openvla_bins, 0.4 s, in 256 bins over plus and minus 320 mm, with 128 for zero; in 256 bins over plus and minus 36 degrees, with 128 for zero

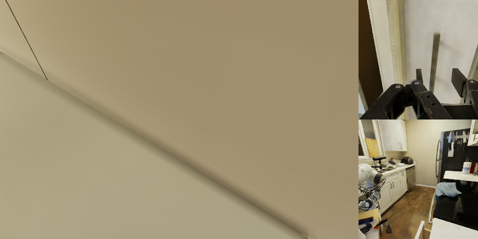R 363 -56 1984, 37 -79 48, 18 57 80, 45. Camera 1119, 0 -75 -66

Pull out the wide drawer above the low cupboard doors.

128 128 128 127 128 128 132
